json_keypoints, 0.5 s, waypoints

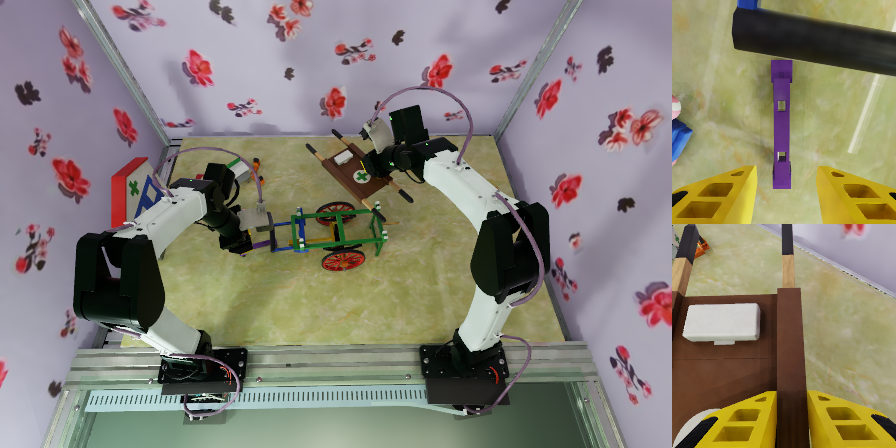R 466 -102 192, 56 43 -71, 61 -79 0, 17. L 297 224 82, 7 -25 -97, -96 -27 0, 34. Camera -106 -5 847, 50 -1 -86, -1 -100 0
{"right": {"points": [399.3, -153.7, 277.6, 454.8, -87.7, 192.1, 477.4, -117.0, 192.2]}, "left": {"points": [288.7, 253.0, 198.1, 270.6, 216.1, 82.1, 322.7, 230.9, 81.9]}}

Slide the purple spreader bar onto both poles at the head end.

{"right": {"points": [399.8, -153.6, 276.4, 460.2, -94.4, 190.6, 472.4, -110.3, 190.6]}, "left": {"points": [293.3, 239.9, 154.7, 275.2, 203.0, 38.8, 327.1, 216.8, 38.8]}}
